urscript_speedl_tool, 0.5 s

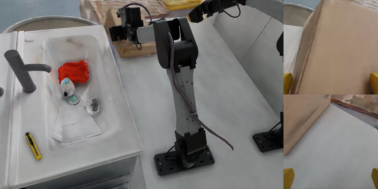R 290 490 841, -59 67 45, 62 2 78, 94. L -32 591 812, -30 51 80, 91 -9 40, 94. Camera 670, 7 80 59, 100 -9 0

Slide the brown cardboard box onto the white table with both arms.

speedl(in_tool([0.013, 0.003, 0.035, 0.05, 0.04, -0.05]), a=5) # right
rq_move(0) # right
speedl(in_tool([-0.001, 0.000, 0.000, -0.01, 0.00, 0.00]), a=5) # left
rq_move(0) # left
